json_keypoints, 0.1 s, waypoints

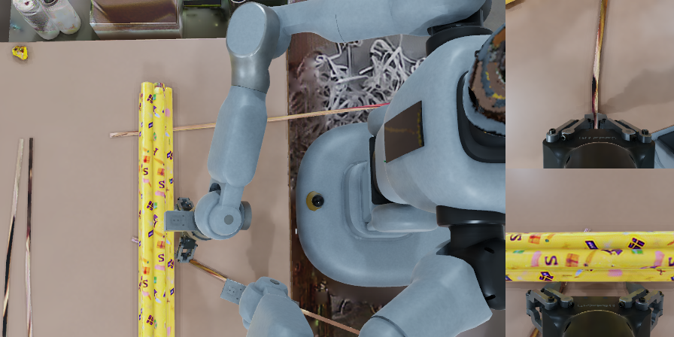R 520 131 15, 42 5 -90, 2 -100 -5, 102. L 311 280 13, 1 -1 -100, -36 -93 0, 6. Camera 333 203 1361, 0 -17 -99, -100 1 0
{"right": {"points": [468.9, 124.5, 123.7, 518.4, 191.4, 17.9, 521.0, 69.8, 12.3]}, "left": {"points": [309.4, 281.3, 133.3, 305.9, 268.3, 13.3, 315.4, 292.5, 13.2]}}

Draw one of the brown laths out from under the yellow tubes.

{"right": {"points": [467.7, 124.0, 122.5, 518.5, 190.6, 17.2, 521.2, 68.9, 12.0]}, "left": {"points": [300.3, 280.7, 133.2, 296.9, 269.8, 13.2, 304.4, 289.2, 13.1]}}
